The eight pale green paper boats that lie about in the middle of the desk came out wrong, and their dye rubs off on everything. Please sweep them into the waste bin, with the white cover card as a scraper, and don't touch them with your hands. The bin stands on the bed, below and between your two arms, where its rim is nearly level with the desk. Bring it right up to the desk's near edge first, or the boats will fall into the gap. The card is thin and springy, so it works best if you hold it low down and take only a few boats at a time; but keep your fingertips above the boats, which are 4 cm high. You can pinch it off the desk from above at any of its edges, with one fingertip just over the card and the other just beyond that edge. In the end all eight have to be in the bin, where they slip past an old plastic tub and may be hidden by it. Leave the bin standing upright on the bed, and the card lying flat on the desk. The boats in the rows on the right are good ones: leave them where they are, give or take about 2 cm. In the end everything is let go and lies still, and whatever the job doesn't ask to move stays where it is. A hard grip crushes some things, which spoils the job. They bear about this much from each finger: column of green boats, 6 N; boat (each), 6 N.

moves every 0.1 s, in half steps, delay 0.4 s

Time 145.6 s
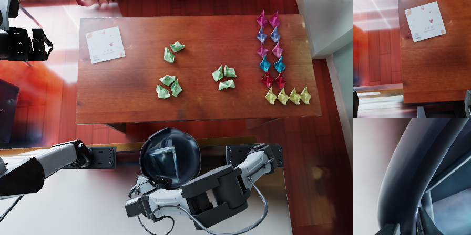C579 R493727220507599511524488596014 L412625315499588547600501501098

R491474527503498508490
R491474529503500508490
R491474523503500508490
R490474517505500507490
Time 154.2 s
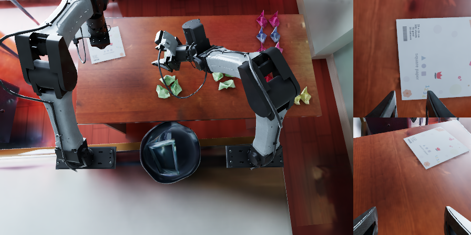C579 R485686342414549514518503598061 L431693355480598500475495597029

R490474515507496511500 L499508476488498501500
R493482509505498507500 L500506482492500501500
R496492502 L501502490
L501502494
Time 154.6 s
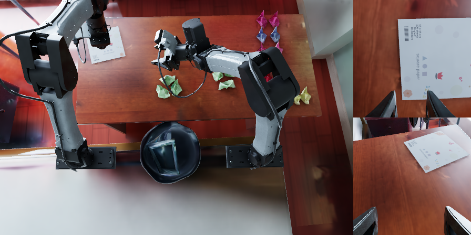C579 R484684342412546514517502599061 L431693354480598498474497596029

L502502496
hold
hold
hold
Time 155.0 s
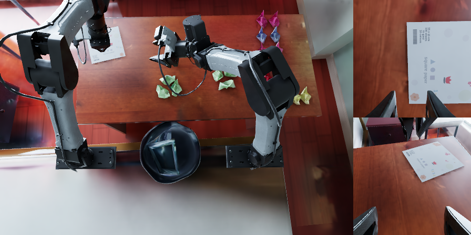C579 R483681344410542514515499599061 L431694352480598494473500596029

hold
hold
hold
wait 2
L498528504
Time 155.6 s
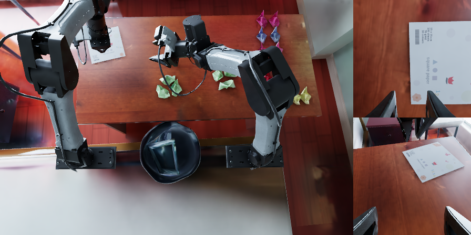C579 R483681344410542514515500599061 L431694351480598493474501596029

L498558504
L499562506
L497566512
L498560518504498500500
L498556518506498499500
L498548516
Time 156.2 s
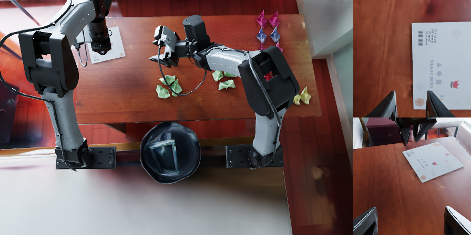C579 R483681344410542514515500599061 L431698350479598492474502596029

L497542512
L498532514
L497530512
L495526511
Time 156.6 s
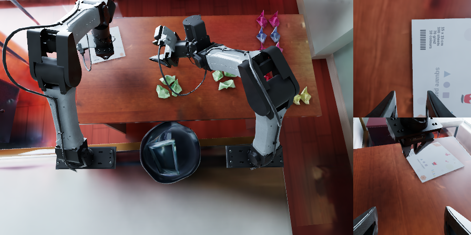C579 R483681344410542514515500599061 L431707350479597491474503596029

L495526507
L497526506
L497526506
L495522507
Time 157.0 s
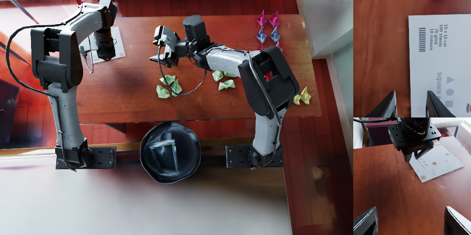C579 R483681344410542514515500599061 L431712351480598492474502596029

L497516506
L497512506
L495508507
L494508505
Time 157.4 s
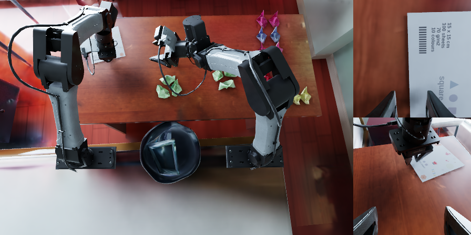C579 R483681344410542514516500599061 L431714351480598493474502596029

L496508504
L496506504
L498504502
hold
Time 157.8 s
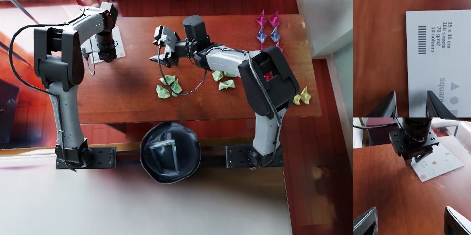C579 R483681344410542514516500599061 L431715351480598493474501596029

hold
hold
L500500502500500500471
L500500502500500500471
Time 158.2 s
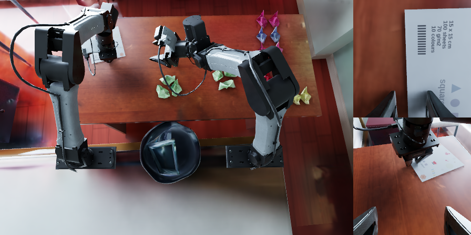C579 R483681344411542514516500599061 L431716352480598493474501596029

L500500496498500500489
L500500496498500500492
L500500496498500500492
L500500496498500500492
hold
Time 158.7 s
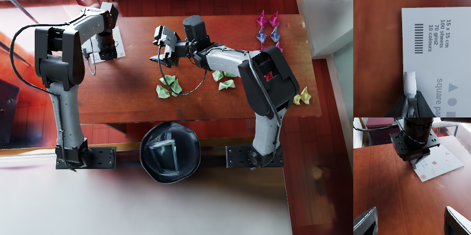C579 R483681344411542514516500599061 L431716352480598494473500596008

hold
hold
hold
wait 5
L507464475500502500492
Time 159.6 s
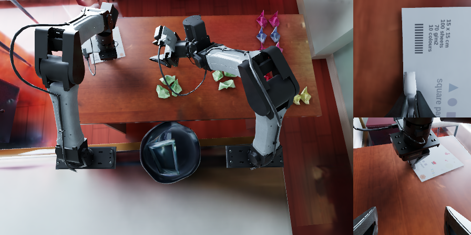C579 R483681344411542514516500599061 L431716352480598494473501596008

L516428448500504500492
L520394425500506500492
L526364429506508499492
L528354448512508499492
L523362451508506499492
L512378460504506500492
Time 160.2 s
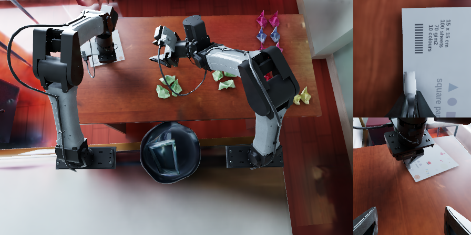C579 R483681344411542514516500599061 L431714346479597490474505596008

L505388469
L495406507
L488422540
L504430552504514500492
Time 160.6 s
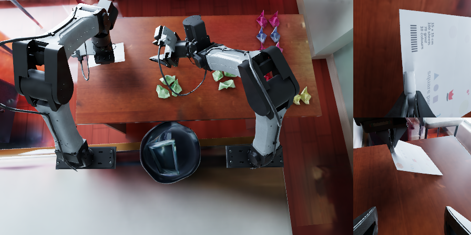C579 R483681344411542514516500599061 L435694338479598494478501598008

L519446546498526500492
L544448531494538503492
L561438521496548502492
L578430515496554502492
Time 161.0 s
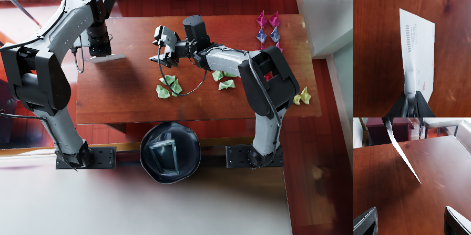C579 R483681344411542514516500599061 L437681340480598496479499598008

L582426513496556504492
L549452504496540504492
L515476492493524505492
L487492477489512507492
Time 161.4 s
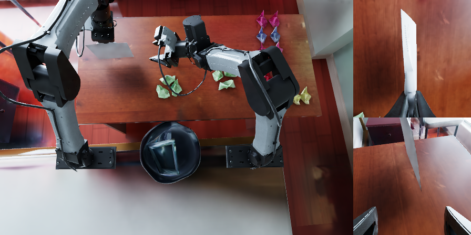C579 R483681344411542514516500599061 L444673348480598500495499600008

L484494486493506507492
L485492490496504504492
L487492491496504504492
L487492493
